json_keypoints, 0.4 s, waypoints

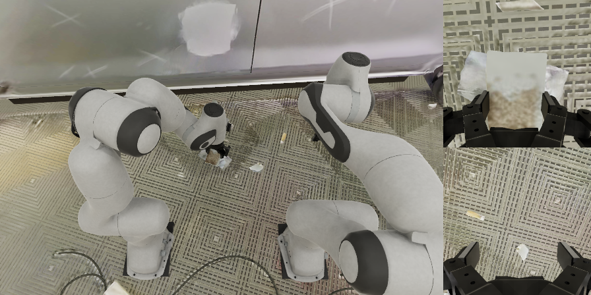R 331 -306 320, 0 2 -100, -100 2 0, 85. L 359 51 57, 0 0 -100, -34 -94 0, 54. Camera -193 19 1129, 48 0 -88, 1 -100 0
{"right": {"points": [330.3, -308.8, 439.6, 383.2, -306.8, 319.8, 278.3, -305.1, 319.4]}, "left": {"points": [358.9, 50.9, 176.9, 345.9, 16.1, 56.9, 371.5, 86.1, 56.9]}}

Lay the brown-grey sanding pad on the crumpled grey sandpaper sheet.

{"left": {"points": [358.7, 50.3, 166.7, 352.7, 34.5, 46.7, 364.6, 67.0, 46.8]}}
